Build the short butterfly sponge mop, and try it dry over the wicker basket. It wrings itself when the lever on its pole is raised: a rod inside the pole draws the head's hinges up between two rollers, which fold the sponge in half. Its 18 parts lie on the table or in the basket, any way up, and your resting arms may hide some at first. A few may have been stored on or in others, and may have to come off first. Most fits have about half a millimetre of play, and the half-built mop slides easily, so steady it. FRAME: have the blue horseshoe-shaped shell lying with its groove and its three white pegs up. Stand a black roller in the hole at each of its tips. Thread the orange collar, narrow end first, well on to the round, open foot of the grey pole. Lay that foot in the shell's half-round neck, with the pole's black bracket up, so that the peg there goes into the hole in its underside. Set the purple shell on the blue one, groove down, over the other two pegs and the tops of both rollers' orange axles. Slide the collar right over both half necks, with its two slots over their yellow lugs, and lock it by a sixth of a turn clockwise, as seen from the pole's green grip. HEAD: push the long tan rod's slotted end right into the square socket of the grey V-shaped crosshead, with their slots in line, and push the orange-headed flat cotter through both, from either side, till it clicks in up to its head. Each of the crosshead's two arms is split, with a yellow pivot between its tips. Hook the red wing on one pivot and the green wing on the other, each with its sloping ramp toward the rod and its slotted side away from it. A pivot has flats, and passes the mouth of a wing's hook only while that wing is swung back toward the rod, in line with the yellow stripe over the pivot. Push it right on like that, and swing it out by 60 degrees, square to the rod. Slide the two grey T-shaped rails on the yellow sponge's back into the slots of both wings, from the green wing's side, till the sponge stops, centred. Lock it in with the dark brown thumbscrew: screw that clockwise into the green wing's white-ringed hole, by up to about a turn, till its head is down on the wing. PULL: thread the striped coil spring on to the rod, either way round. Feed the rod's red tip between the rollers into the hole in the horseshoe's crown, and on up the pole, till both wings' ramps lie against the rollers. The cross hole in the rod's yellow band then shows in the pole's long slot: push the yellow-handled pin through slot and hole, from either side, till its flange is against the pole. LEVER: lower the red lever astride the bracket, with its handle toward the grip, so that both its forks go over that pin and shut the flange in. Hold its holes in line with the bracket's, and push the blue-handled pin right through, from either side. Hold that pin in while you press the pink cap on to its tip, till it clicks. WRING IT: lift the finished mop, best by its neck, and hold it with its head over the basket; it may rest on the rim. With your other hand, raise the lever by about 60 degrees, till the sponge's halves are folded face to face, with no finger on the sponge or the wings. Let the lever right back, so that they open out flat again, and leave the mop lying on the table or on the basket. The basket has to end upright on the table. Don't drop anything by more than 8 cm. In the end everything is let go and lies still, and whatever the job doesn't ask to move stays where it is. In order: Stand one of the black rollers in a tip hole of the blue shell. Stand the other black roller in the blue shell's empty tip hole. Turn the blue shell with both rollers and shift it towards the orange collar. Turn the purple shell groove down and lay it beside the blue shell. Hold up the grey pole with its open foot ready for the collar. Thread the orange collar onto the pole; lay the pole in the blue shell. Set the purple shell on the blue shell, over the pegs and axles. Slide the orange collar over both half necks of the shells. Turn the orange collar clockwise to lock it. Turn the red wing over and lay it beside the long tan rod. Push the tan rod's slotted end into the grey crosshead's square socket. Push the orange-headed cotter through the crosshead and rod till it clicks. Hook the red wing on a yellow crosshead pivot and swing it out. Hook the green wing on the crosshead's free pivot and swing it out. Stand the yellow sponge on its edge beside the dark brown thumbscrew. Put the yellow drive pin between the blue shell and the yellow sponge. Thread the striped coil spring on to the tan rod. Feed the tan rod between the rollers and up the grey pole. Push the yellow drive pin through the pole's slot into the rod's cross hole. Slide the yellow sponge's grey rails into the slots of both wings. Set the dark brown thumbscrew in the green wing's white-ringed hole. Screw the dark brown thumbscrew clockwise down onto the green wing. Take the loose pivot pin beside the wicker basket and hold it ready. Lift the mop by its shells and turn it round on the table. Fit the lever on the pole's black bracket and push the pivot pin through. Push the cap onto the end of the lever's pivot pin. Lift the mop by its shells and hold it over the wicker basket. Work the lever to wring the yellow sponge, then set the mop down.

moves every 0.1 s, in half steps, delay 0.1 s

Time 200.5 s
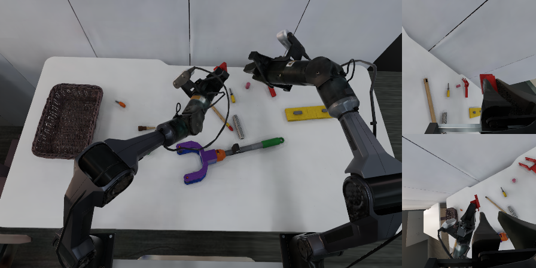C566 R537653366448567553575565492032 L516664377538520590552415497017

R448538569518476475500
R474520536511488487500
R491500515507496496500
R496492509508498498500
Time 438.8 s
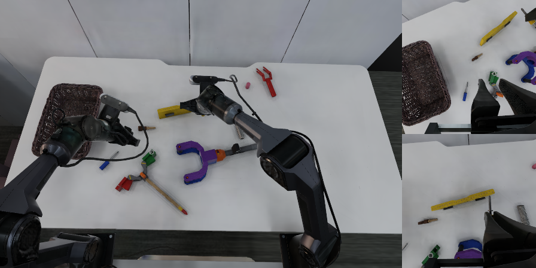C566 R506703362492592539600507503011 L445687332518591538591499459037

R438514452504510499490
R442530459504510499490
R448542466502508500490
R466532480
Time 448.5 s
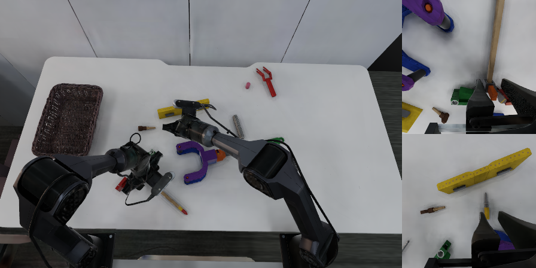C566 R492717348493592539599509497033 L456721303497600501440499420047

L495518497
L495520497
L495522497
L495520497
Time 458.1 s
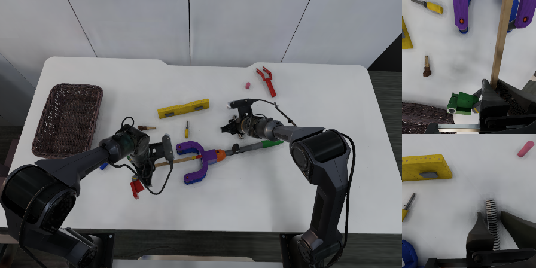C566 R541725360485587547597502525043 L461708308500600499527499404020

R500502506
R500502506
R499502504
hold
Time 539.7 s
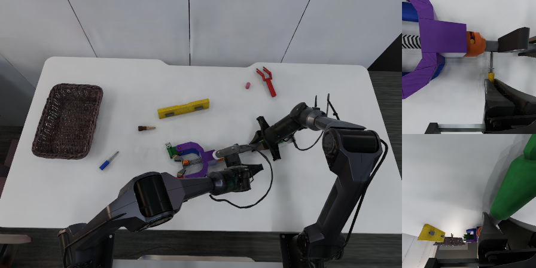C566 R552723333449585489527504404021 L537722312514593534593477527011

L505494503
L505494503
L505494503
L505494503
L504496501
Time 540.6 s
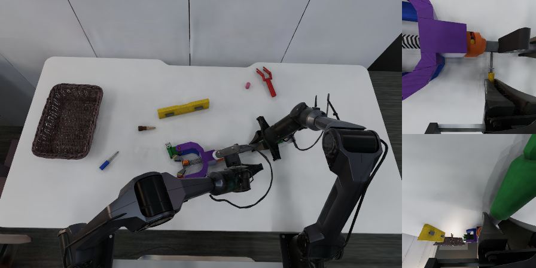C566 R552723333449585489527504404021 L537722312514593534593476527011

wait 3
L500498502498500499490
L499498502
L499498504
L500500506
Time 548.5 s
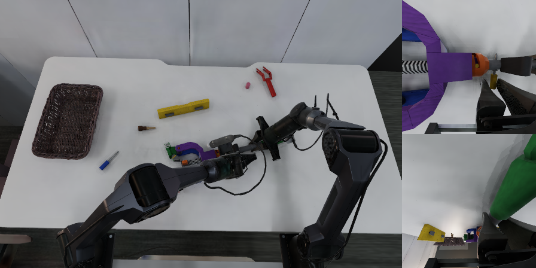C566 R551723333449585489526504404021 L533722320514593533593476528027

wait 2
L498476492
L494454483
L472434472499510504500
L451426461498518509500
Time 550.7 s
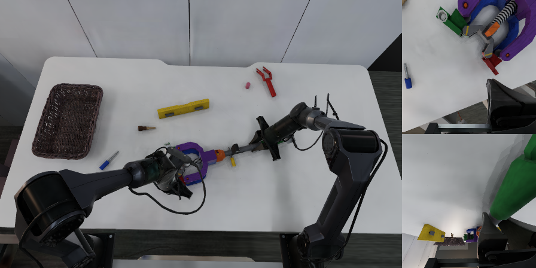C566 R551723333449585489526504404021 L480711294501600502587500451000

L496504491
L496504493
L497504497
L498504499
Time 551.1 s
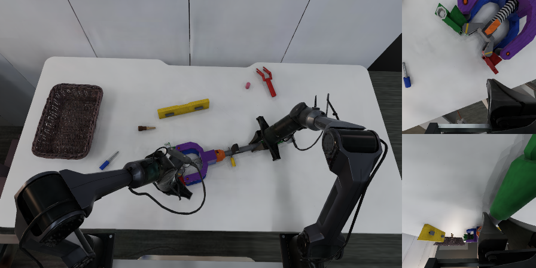C566 R551723333449585489526504404021 L479711293501600500588500452000

hold
hold
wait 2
L500522500
L502542500
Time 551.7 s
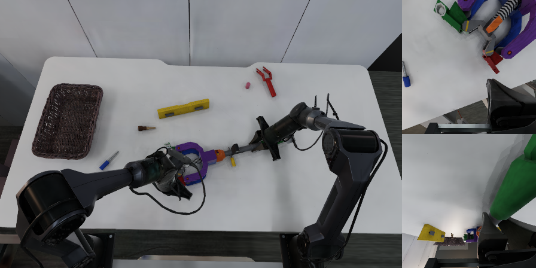C566 R551723333449585489526504404021 L479712293499600499588500452000

L504554501501502498500
L509554504
L518532506
L524512506
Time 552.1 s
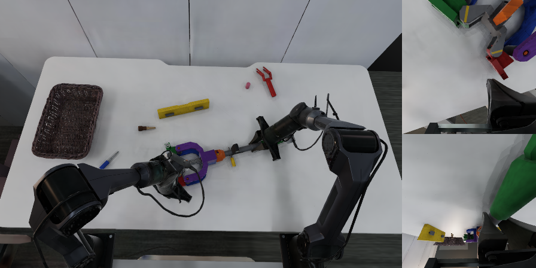C566 R551723333449585489526504404021 L479720292498600498588501452000

L528500505
L535494508
L527494508
L518494506
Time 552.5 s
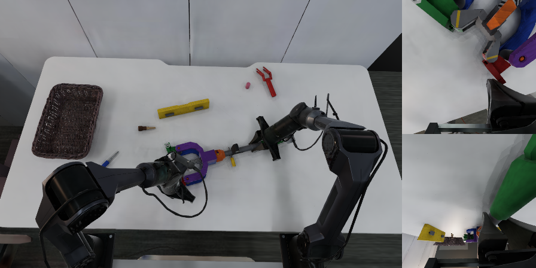C566 R551723333449585489526504404021 L482721292499600499587500451000

L504482501
L496468499
L493446498
L491430498
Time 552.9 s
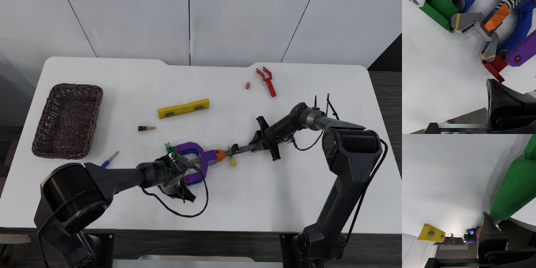C566 R551723333449585489526504404021 L482719292499600499587500451000

L491448498
L498470500
L505484505
L508488506
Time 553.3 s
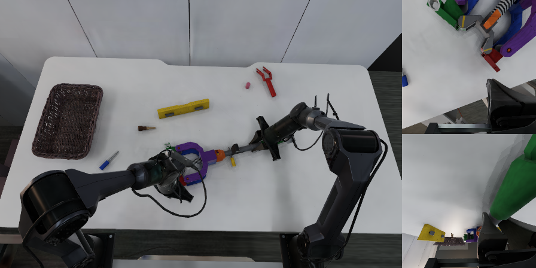C566 R551723333449585489526504404021 L480713291498600499587501452000

L508488506
L508488508
L508490506
L505494505
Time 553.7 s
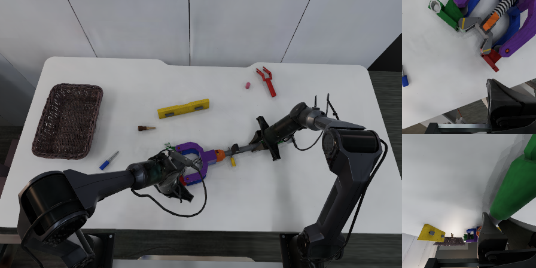C566 R551723333449585489526504404021 L480712291499600499587500452000

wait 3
R500502500
R500504500499500502490
hold
hold
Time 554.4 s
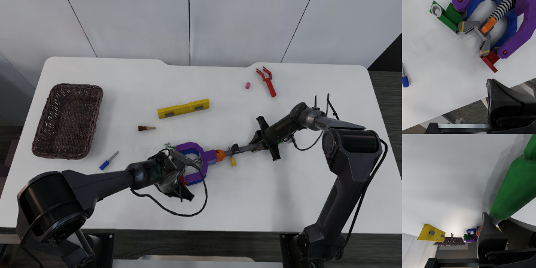C566 R551723333449585489527504404021 L481711292500600500587500451000

hold
hold
hold
hold
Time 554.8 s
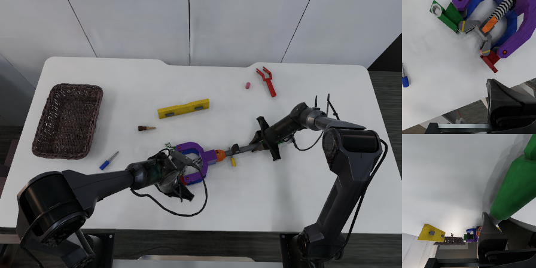C566 R552723333448585489526504404021 L481711292500600500587500451000

hold
hold
L500498525498474499537
L500494549495446495537
L501494568494426491526
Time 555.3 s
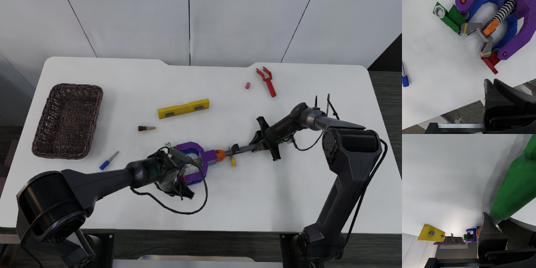C566 R552723333448585489527504404021 L481710294502600500590499457022

L498498571490418492506
L498500573488416493500
L498500573487416491500
L499500575487418491500
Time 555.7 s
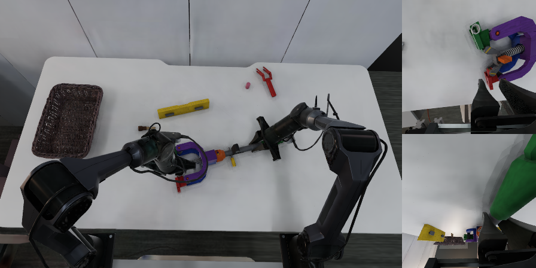C566 R552723333448585489527504404021 L482708308508600499600492501037

L499502577487418489500
L500500581484418487500
L501500582484418486500
L501500584484418486500
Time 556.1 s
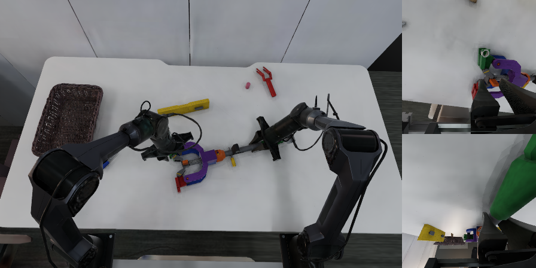C566 R552723333448585489527504404021 L482706323516599499588486546037

L501500584481418484500
L502500586481418482500
L502500588480420480500
L503498592480420478500
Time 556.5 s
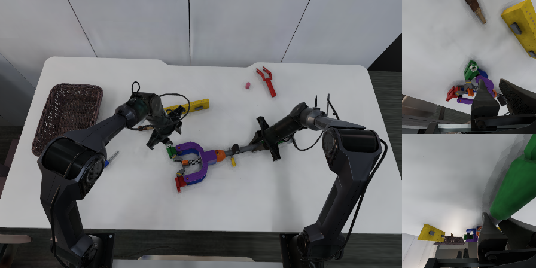C566 R552723333448585489527504404021 L482705340526596502556483581037

L504498594478422477500
L502498597477422475500
L503498598477422473500
L504498602476424469500
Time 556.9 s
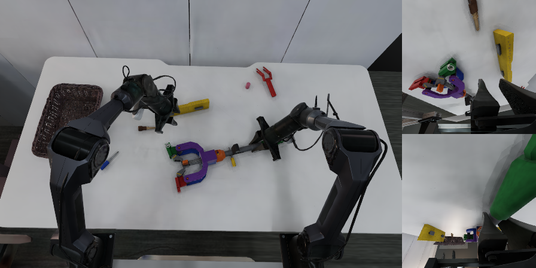C566 R552723333448585489527504404021 L481703360539592508508488599037

L504498604475424467500
L504504565481450476500
L503508526487474489500
L502512501493492496500
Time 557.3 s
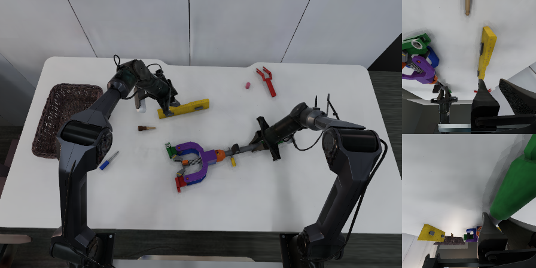C566 R552723333448585489527504404021 L480701374547587515475497597037

L505512495494498500500
L505512495
L503514495
L503512495
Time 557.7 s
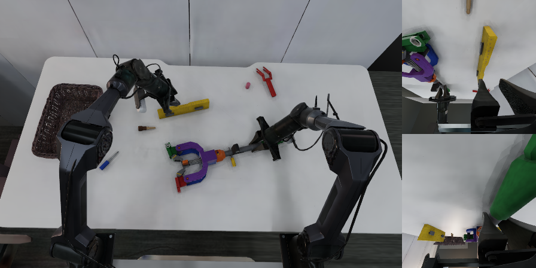C566 R552723333448585489527504404021 L481702374548587515474498597037

L503506497
L503502497
hold
hold
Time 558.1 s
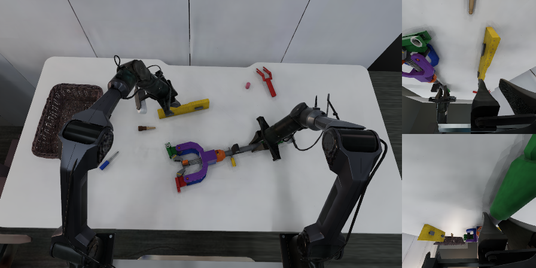C566 R552723333448585489527504404021 L481703373548587513474500596037

hold
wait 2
L511518503
L522532505500498500500
L526538506
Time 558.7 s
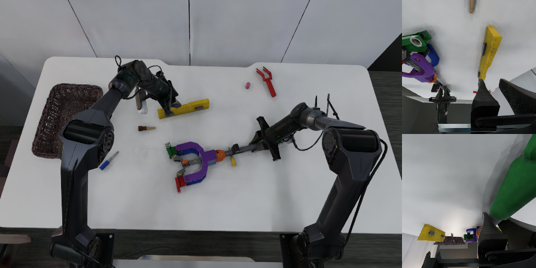C566 R552723333448585489527504404021 L482704373548587513474500597037

L523536509
L519528512
L516520514
L512514514
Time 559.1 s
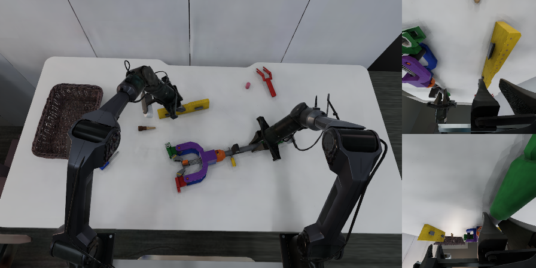C566 R552723333448585489527504404021 L485710372547588511474501597037

L511510512
L509510510
L511512510
L511514510
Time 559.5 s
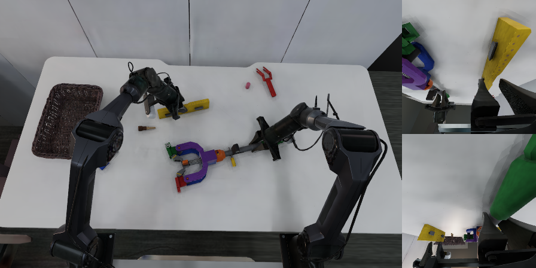C566 R552723333448585489527504404021 L487713373547588512474501597037

L511514510
L508508508
L504502509
L502498508
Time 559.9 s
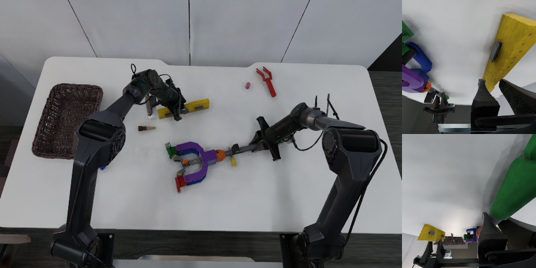C566 R552723333448585489527504404021 L488715373547588511474501597037

L502496508
L502498508
L502498508
L501498506
L501498504
hold
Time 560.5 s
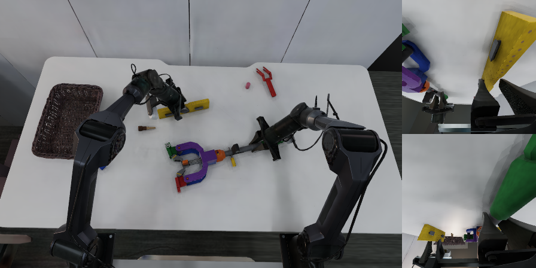C566 R552723333448585489527504404021 L488715374547587513473500596037

hold
hold
L500500500500500498463
L500500500500500498463
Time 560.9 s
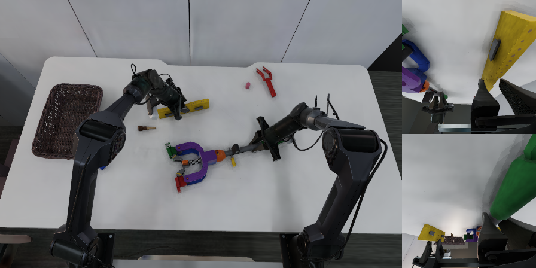C566 R552723333448585489527504404021 L488715374547587513473500596030

L500500500500500500479
L498502500500500500490
L498502500500500500490
L498502500500500500490
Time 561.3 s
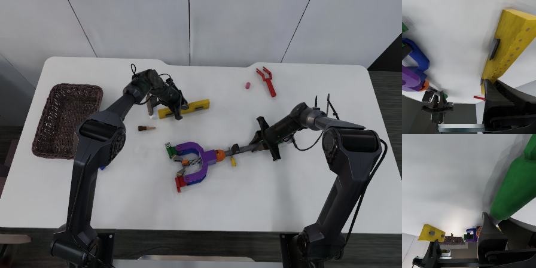C566 R552723333448585489527504404021 L489715374548587513473500596011

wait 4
L500474498
L500446498
L499406496500502500490
L497368497502504501490
L491370488516524513490
L486392477526542522490
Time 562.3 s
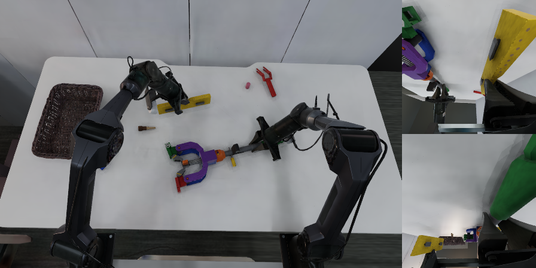C566 R552723333448585489527504404021 L489703375548587513474500597011

L479434466535560532490
L482464461537572538490
L483484457537576540490
L481490459535578539490
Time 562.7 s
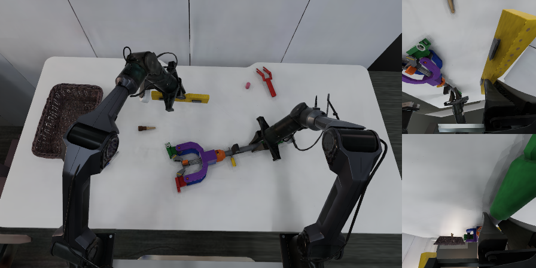C566 R552723333448585489527504404021 L487692371540591515506481598011

L480488462535578539490
L481484468535578539490
L480484470534580537490
L482486470532582537490
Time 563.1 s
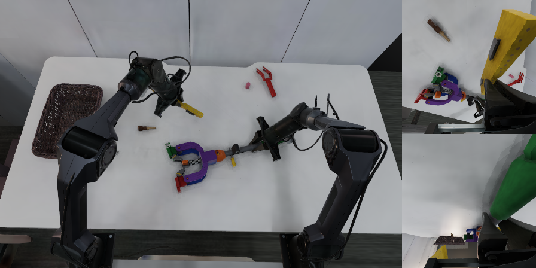C566 R552723333448585489527504404021 L485692364528595515551472581011

L480486470530582538490
L480488470528582538490
L480486472526582539490
L483488473526582539490
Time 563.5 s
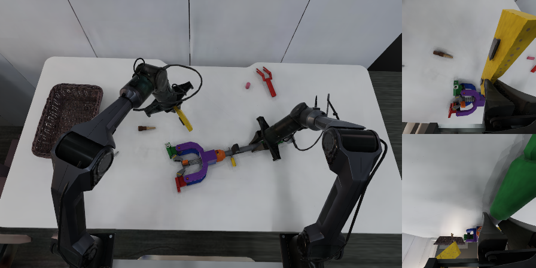C566 R552723333448585489527504404021 L483692358518597518586476546011

L483486473524582537490
L483486473522584538490
L483486473520584538490
L483486473518584539490
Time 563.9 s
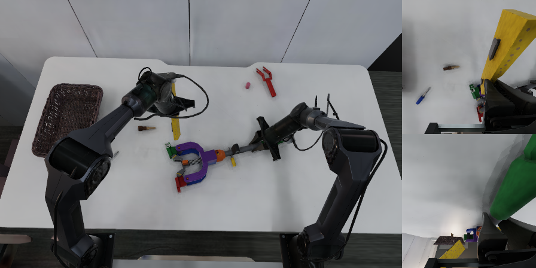C566 R552723333448585489527504404021 L480692352508597522600491500011

L483488473518584539490
L483488473516584539490
L483486475516584539490
L483486475514584540490
